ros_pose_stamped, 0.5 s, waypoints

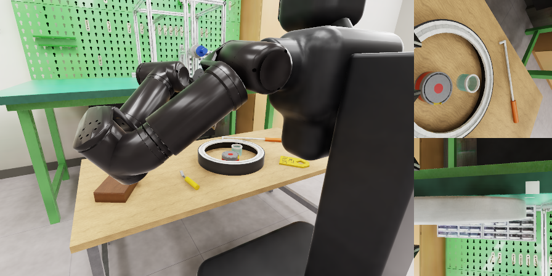R 660 -397 22, 99 -14 -1, 1 -1 100, 75. L 364 138 -104, 48 -62 -62, -79 -61 0, 43. Camera -348 493 120, 85 -42 -33, -44 -90 0
right_pose: {position: {x: 0.6601, y: -0.3966, z: 0.0222}, orientation: {x: 0.538, y: 0.463, z: 0.463, w: 0.531}}
right_gripper: {position: 0.0750}
left_pose: {position: {x: 0.3638, y: 0.1383, z: -0.1038}, orientation: {x: 0.808, y: -0.395, z: 0.393, w: 0.193}}
left_gripper: {position: 0.0429}

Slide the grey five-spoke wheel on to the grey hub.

right_pose: {position: {x: 0.7141, y: -0.4048, z: 0.0239}, orientation: {x: 0.537, y: 0.462, z: 0.463, w: 0.532}}
right_gripper: {position: 0.0707}
left_pose: {position: {x: 0.3637, y: 0.1383, z: -0.1039}, orientation: {x: 0.808, y: -0.395, z: 0.393, w: 0.193}}
left_gripper: {position: 0.0417}
